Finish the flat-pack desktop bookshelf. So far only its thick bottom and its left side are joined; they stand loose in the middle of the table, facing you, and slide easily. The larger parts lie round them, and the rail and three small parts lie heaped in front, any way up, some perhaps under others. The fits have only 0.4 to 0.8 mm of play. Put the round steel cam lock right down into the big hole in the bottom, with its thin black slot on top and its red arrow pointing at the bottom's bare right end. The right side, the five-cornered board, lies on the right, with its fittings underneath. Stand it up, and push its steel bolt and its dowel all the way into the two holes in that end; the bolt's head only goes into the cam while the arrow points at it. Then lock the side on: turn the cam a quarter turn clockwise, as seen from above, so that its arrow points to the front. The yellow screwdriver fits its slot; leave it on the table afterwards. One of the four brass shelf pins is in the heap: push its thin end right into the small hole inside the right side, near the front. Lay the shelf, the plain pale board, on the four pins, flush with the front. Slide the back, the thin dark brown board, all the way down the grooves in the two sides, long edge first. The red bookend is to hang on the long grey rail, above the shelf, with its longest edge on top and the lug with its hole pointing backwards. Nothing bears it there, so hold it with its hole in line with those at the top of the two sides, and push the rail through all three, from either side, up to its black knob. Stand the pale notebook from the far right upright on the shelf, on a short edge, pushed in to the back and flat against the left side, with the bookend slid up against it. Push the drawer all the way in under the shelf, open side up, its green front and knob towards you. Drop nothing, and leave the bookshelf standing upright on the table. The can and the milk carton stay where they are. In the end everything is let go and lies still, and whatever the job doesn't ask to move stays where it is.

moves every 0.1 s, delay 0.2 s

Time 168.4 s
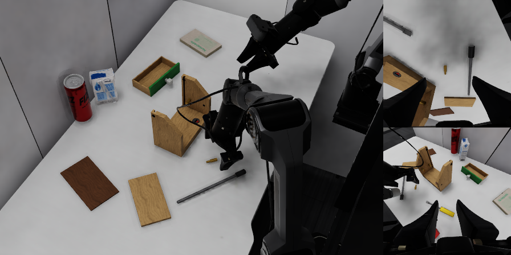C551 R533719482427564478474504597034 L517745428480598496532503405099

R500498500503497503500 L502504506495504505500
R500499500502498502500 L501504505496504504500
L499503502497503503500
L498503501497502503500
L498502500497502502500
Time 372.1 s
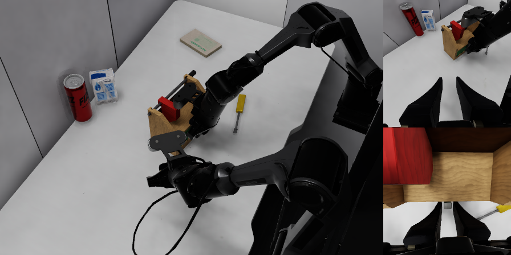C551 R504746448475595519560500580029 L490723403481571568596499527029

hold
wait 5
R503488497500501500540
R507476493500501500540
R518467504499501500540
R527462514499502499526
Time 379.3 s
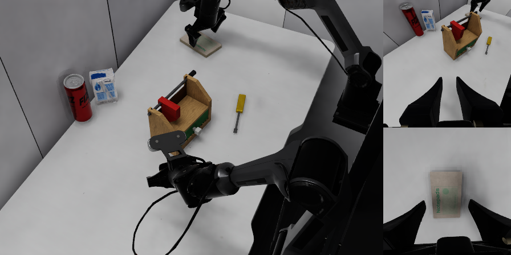C551 R509750550487598514570499571090 L490723403481571568596499527029

R495509504
R495505504
R495505504
R495505504
R495505504
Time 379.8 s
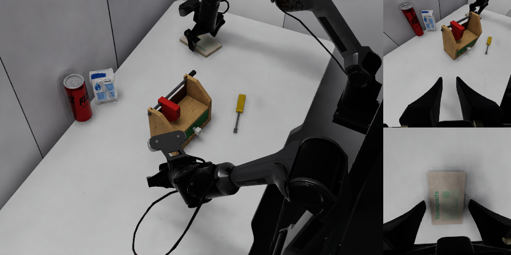C551 R509754550487598514570499571090 L490723403481571568596499527029

R496503503
R496501503
R496499503
R497499502
R497499502
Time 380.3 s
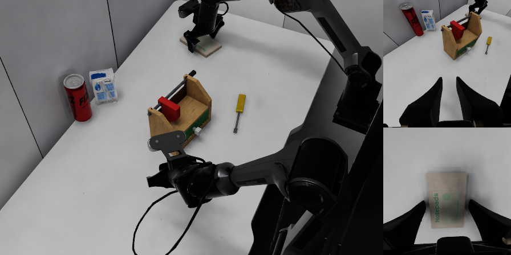C551 R508756551487598514570499571090 L490723403481571568596499527029

R497499502
R498499502
hold
hold
hold
hold
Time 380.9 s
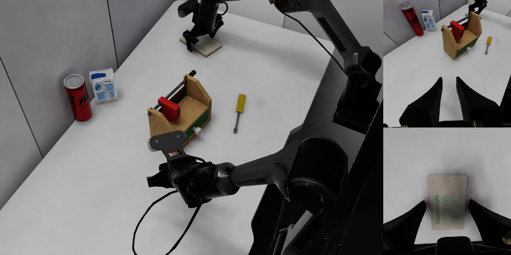C551 R507756551485598515570500571090 L490723403481571568596499527029

hold
R500500500500500500470
R500500500500500500470
R500500500500500500484
R500500500500500500487
R500500500500500500487
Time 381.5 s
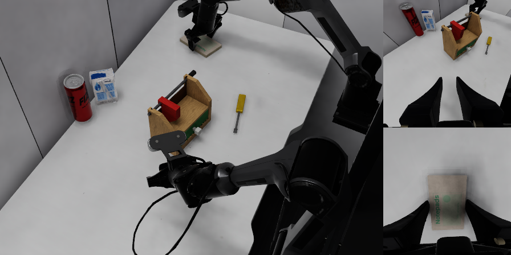C551 R507756551485598515570500571075 L490723403481571568596499527029

R500500500500500500487
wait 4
R500491498 L500500500500500500505
R501481497 L500500500500500500505
R504471488500495504490
R506463479500491508490
R504467479500491509490
R502471480501490510490 L505495513500500496500
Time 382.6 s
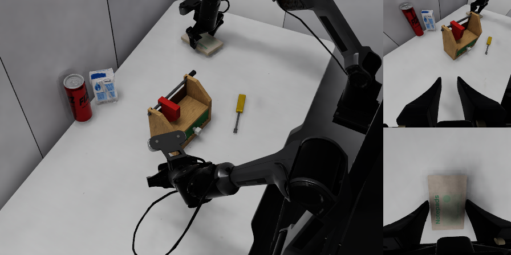C551 R510750548483598514568502573075 L490723403481571568596499527033

R503473479501490511490 L510489526500500493500
R504472477501489512490 L512485535501499490500
R501478484501491510490 L507490524500498493500
R501478484502491510490 L506491524499497493500
R503477481502490510490 L506490528499497492500
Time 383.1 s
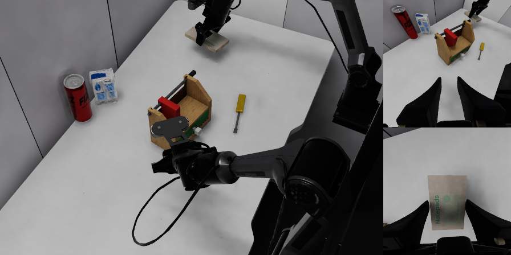C551 R512739539467594510556511582075 L495718413489571570596489526033

R505474477502489512490 L508487535500496490500
R502480485501492509490 L504493524499497493500
R502480485501492509490 L504493524499497493500
R503480482501491510490 L506491529499498492500
R505477478502489512490 L509487536500497490500
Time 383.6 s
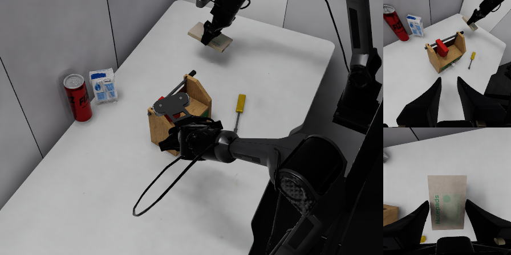C551 R514733532457590506546516587075 L498713424495571570594480528033

R502481484502492509490 L506492525500498493500
R502481484502492510490 L508492525500498492500
R504481482501492510490 L510491529499499491500
R505479478501489512490 L513488536500499490500
R502483484501492509490 L509492525499499493500
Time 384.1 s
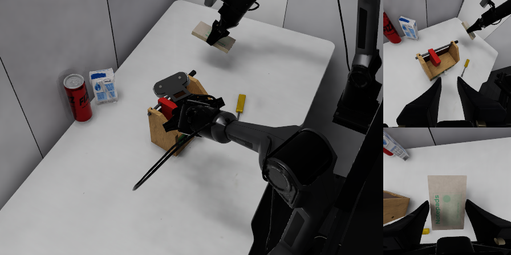C551 R517727524445584500532521592075 L502708436501570571590469530033

R503483483501492509490 L508493525499499492500
R504482481501491510490 L509491530499499491500
R506480477501489512490 L512487536500499490500
R504483482501492509490 L509492526500499493500
R504483480500491509490 L509492526500499493500
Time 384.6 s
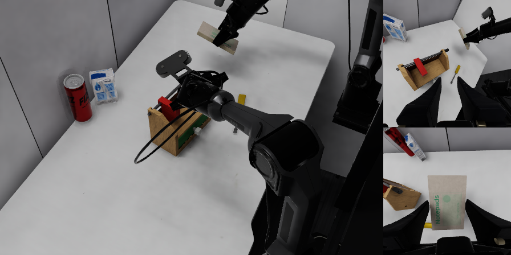C551 R519721516435576493518524595075 L507702450510569571585457530033

R505482476499490510490 L509491530500499492500
R507480472500487511490 L512487536500499490500
R505484477499490509490 L508492526499499493500
R505483477499490509490 L508492526499499493500
R506481475499489510490 L509491530500499492500
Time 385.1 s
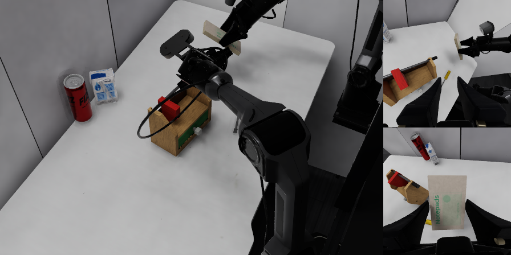C551 R522715508427567485503524597075 L512696463517567573578446531033

R507479473499488511490 L511488534500499491500
R505482477499490509490 L509492526500499493500
R504484480499491508490 L507494522499499494500
R503485482499492507490 L505495519499499495500
R503486482499492507490 L505495518500499496500
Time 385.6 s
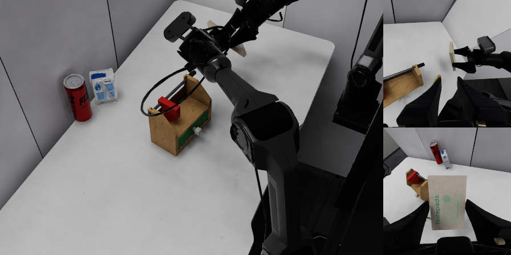C551 R524710501423560478491524597075 L515692473523564573572438531033

R503486484499493507490 L505496516500499496500
R503488486499494506490 L503498514
R502489487499495505490 L502499512499500498500
R502490488499495504490 L501500510499500498500
R502490488498495504490 L501500509
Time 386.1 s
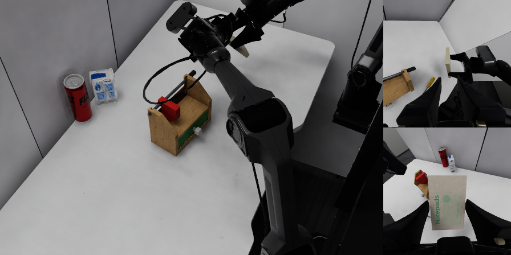C551 R525707497421555473483523596075 L518689479526562574568434531033

R502490488498495504490 L502500509500499498500
R502490488498495504490 L502499509
R501491490499496504490 L501500507
R501493492499496503490 L499501505
R500494493499497503490 L498503503
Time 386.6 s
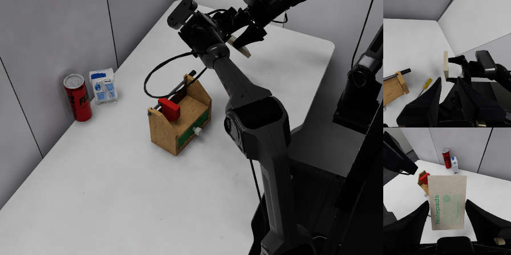C551 R526705495420553471480522595075 L519688482528561574566432532033

R500494493498497502490 L498503502
R500494494498497502490 L498503502
R500494494498497502490 L498503502
R500495495 L498503502
R499496497 L499501501
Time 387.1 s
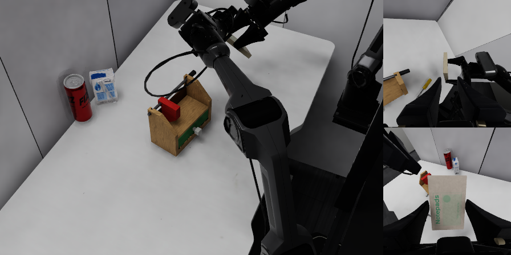C551 R526705494420552469478523595075 L519688483528562574566432532033

R499497499
R500498500
hold
hold
hold
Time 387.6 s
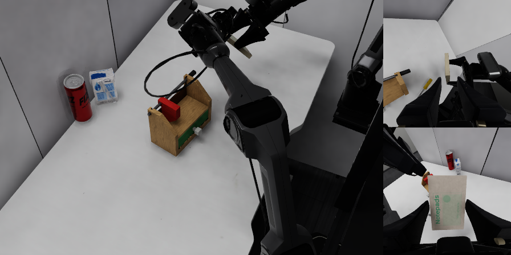C551 R526704493420551467476524594075 L519689483528562573566432532033

hold
L502505506
L503509511500499499500
L503510512
L502510511
L502509510
L502507509
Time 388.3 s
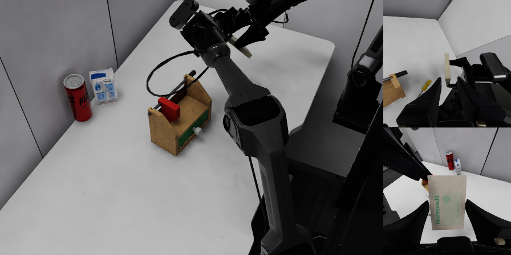C551 R526704493420551468476523594075 L520692486528562573566432533033

L502506508500499500500
L500504505
L500504505
L500504506
L501505507
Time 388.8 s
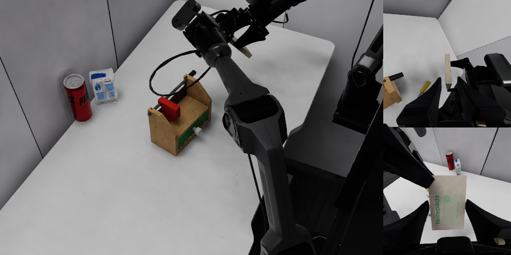C551 R526704493420551468476523594075 L521694489528562573565432533033

L501503505
L500502503
L499500502
hold
hold
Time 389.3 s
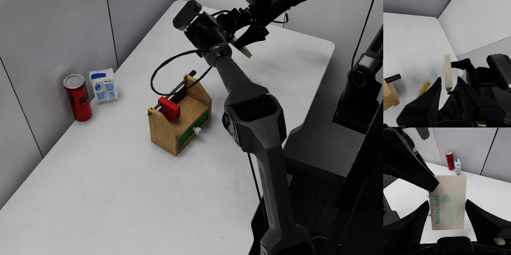C551 R526704493420551468476523594075 L522695490528562573565432533033

hold
hold
L500500500500500500466
L500500500500500500466
L500500500500500500482
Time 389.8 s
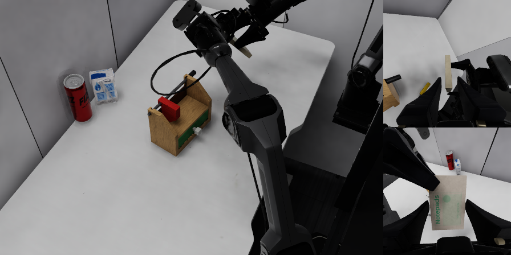C551 R526704493420551468476523594075 L521695490527562573565432533019

L501500500500500499488
L501500500500500499488
L501500500500500500488
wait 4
R500500500500500500515
R500500500500500500515
R500500500500500500510
